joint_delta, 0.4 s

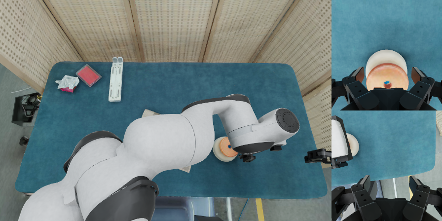R joints -4 -30 -27 -144 -15 116 -61, 327 -477 295, 0 0 -100, -11 -99 0, 70. L joints -22 46 -40 -91 33 124 -31, 404 -309 93, -1 1 -100, -100 -6 1, 85. Camera 235 -10 864, 37 3 -93, 7 -100 -1

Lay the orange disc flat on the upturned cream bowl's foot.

R500500500500500500500499 L502468479527475445511501
